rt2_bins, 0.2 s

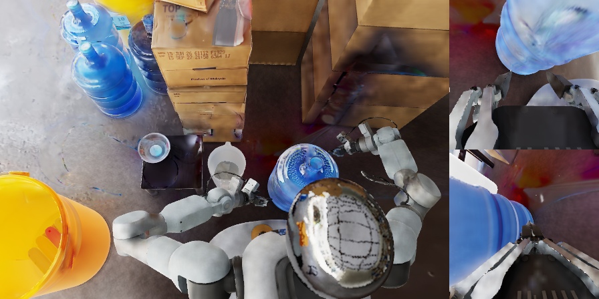R 461 -363 166, 8 66 -75, 48 -68 -55, 0. L 286 -45 187, 12 -72 -69, -64 -59 50, 68. Camera 33 169 1514, 35 -4 -94, -10 -99 0

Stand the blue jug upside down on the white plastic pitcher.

0 105 119 122 123 139 151 255 126 127 111 128 140 147 68
